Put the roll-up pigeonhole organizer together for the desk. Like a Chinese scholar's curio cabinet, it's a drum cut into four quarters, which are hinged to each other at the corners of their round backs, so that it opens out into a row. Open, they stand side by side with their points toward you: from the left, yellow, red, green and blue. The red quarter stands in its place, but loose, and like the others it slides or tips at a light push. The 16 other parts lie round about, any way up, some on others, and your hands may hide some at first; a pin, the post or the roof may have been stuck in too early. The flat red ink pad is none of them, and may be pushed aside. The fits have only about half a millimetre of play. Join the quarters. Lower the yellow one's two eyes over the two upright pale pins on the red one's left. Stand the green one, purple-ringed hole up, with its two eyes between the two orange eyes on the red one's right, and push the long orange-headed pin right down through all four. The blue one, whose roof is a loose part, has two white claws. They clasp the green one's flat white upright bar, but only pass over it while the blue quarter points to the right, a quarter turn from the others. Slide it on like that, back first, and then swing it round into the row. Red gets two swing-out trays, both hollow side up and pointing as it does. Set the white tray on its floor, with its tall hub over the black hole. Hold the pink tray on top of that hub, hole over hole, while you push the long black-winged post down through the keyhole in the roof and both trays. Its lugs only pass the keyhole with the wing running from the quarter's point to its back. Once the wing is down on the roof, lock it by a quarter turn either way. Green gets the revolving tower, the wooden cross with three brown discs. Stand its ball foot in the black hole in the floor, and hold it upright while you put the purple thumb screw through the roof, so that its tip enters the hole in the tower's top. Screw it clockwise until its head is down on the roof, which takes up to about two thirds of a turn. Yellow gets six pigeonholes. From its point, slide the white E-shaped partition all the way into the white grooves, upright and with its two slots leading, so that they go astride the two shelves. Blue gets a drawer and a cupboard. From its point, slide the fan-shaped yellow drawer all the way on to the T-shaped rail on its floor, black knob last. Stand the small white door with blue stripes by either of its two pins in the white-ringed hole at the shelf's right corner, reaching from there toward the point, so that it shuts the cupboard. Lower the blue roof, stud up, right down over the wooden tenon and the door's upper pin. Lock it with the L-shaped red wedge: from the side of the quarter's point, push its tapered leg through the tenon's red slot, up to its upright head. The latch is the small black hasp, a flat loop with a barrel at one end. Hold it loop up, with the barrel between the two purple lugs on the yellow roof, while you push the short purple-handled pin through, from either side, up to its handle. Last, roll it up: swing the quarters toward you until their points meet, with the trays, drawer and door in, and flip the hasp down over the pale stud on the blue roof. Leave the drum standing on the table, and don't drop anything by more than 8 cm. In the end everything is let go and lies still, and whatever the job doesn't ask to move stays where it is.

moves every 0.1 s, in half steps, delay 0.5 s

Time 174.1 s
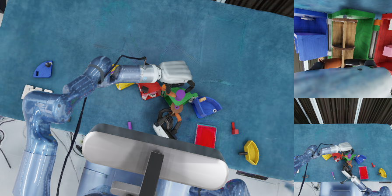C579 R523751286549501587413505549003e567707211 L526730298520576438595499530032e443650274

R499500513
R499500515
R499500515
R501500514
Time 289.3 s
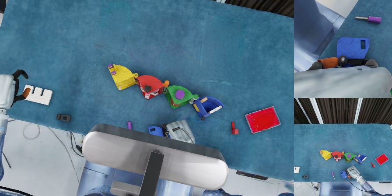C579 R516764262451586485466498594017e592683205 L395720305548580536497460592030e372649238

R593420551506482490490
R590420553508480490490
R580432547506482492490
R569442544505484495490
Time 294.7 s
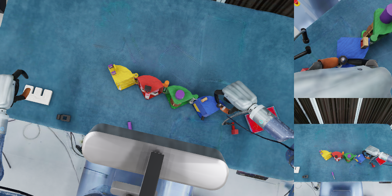C579 R563742290456586476447497585017e592657220 L395720305548580536497460592031e372649238

R500500500
hold
hold
hold
R500500500500500500525
R500500500500500500525
R500500500500500500516
R500500498500500500506
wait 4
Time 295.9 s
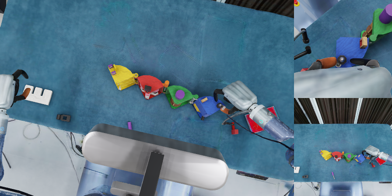C579 R563741290455586476448497585029e592657220 L395720305548580536497460592031e372649238

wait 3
R506486501
R509470502
R515452503503502495500
R516444500505504495500
R530436489506512488500
R536432479506518482500
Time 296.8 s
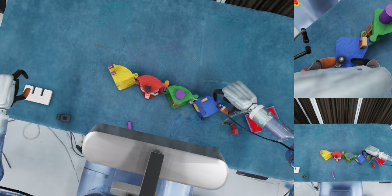C579 R563741290455586476448497585030e592656220 L395720305548580536497460592031e372649238

R541444472507524478500
R539458471507524478500
R537492465506526480500
R539516464508526480500
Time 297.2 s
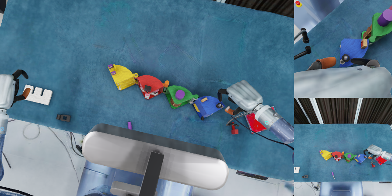C579 R566733288458588477449498586030e593647216 L395720305548580536497460592031e372649238

R535542463505526485500
R530550471506526488500
R522558472504524491500
R514542482503520497500
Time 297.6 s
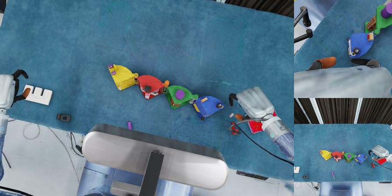C579 R574725282474596488462501592030e595634203 L395720305548580536497460592031e372649238

R513542487503516497500
R519554483504514491500
R518560480503516493500
R511538487503512497500
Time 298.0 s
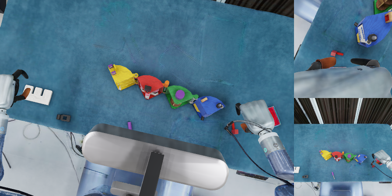C579 R580734275487599495473502596030e599638194 L395720305548580536497460592031e372649238

R513528493503508497500
R513528493503508495500
R510530492503508495500
R509524494503508495500
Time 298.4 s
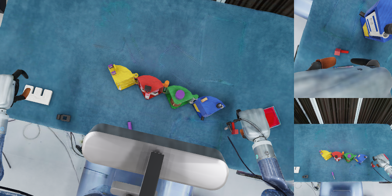C579 R583745271493600498482501598030e601647193 L395720305548580536497460592031e372649238

R511518495501506496500
R508510498
R508508500
R508510498502504498500
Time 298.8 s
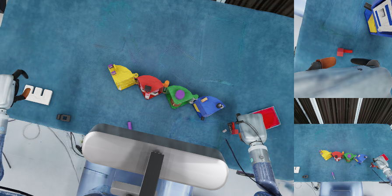C579 R584752269496600500487500599030e601655192 L395720305548580536497460592031e372649238

R507510496
R507510496502504498500
R510510498
R506508499
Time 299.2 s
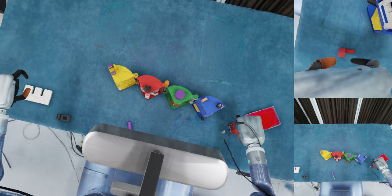C579 R585755268498600500489500599030e601659192 L395720305548580536497460592031e372649238

R506502501
R504498501
R504498501
R504498501
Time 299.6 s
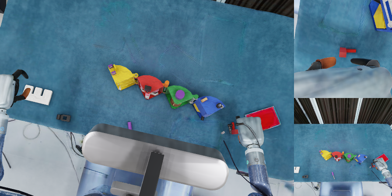C579 R586757267500600501491499600030e601662192 L395720305548580536497460592031e372649238

R504498501
R504500501
hold
hold
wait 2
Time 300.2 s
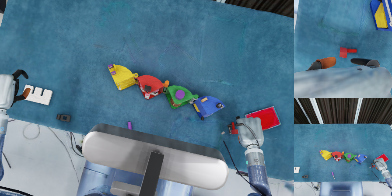C579 R586758267500600501491499600031e601663192 L395720305548580536497460592031e372649238

R500516502502502500500
R500528502
R496524499
R498518500
R498520500
R498520500
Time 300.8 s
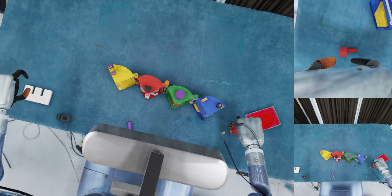C579 R587759267500600501492499600031e601663192 L395720305548580536497460592031e372649238

R498516500
R498514500
R498514498
R498514498
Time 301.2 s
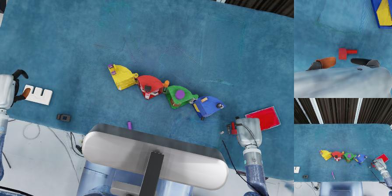C579 R587763268500600502493498600031e600668192 L395720305548580536497460592031e372649238

R500514500
R498510500
R498504498
hold
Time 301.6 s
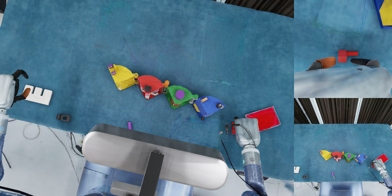C579 R587766268500600502493498600031e600671192 L395720305548580536497460592031e372649238

hold
hold
hold
R498500500500500500466
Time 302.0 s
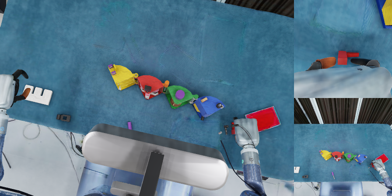C579 R587768268500600502493498600031e599673193 L395720305548580536497460592031e372649238

R500500500500502500466
R500500500500502500486
R500500500500500500487
R500500500500500500487
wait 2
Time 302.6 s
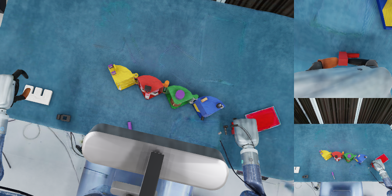C579 R586769268500600502492498600017e599673192 L395720305548580536497460592031e372649238

hold
hold
R500482500
R498464502
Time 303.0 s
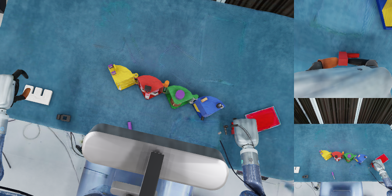C579 R586769268500600502493498600017e599673192 L395720305548580536497460592031e372649238

R494432508502494500490
R484408512506486499490
R475388518507478496490
R469382519509474494490
R464382521509474494490
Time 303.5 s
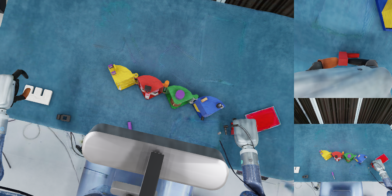C579 R586767267500600501493499600017e600670192 L395720305548580536497460592031e372649238

R463390519507474494490
R460410523507474494490
R460430523505476495490
R456458524502478498490
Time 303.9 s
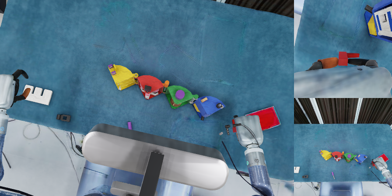C579 R581748269500600505482495598017e601655191 L395720305548580536497460592031e372649238

R457476526500480498490
R455502527496484499490
R457516526494486499490
R454534525493488504490
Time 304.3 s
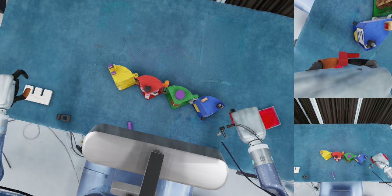C579 R573728273500600510466491594017e599639191 L395720305548580536497460592031e372649238

R455542527493490504490
R464538521494492501490
R473530514494494501490
R487516507
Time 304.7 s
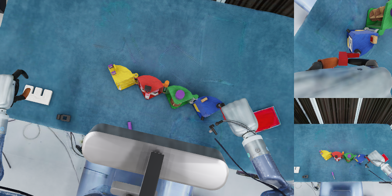C579 R565726278500600508455493589017e598636196 L395720305548580536497460592031e372649238

R493504504
hold
hold
hold
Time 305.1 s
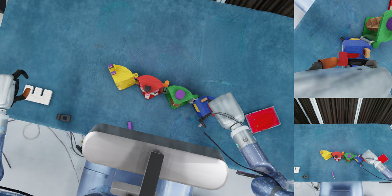C579 R557733283498600503449497586017e598642203 L395720305548580536497460592031e372649238

hold
R499502504
R498506509
R495506507
